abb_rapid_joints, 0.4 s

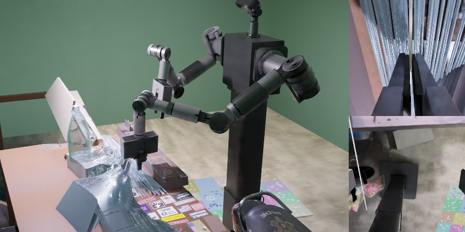R joints 156 -103 -112 -80 18 136 33, 444 -96 168, 14 1 -99, 5 -100 -1, 80. L joints -143 -97 129 -53 -34 95 -133, 628 189 41, -1 -16 -99, 99 10 -3, 2. Camera 1031 1739 857, -32 -88 -34, -94 34 0
T_ROB_R: MoveAbsJ [155.5,-102.9,-112.1,-80.2,18.3,136.3,33.3], vmax, fine, tool0;
T_ROB_R: g_MoveTo 80.0;
T_ROB_L: MoveAbsJ [-142.6,-97.4,129.0,-53.4,-34.3,95.0,-132.9], vmax, fine, tool0;
T_ROB_L: g_MoveTo 1.8;

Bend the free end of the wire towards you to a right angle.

T_ROB_R: MoveAbsJ [155.6,-102.8,-112.3,-80.2,18.8,136.3,33.6], vmax, fine, tool0;
T_ROB_L: MoveAbsJ [-142.8,-96.8,129.5,-52.8,-35.3,94.3,-132.6], vmax, fine, tool0;
T_ROB_L: g_MoveTo 0.0;
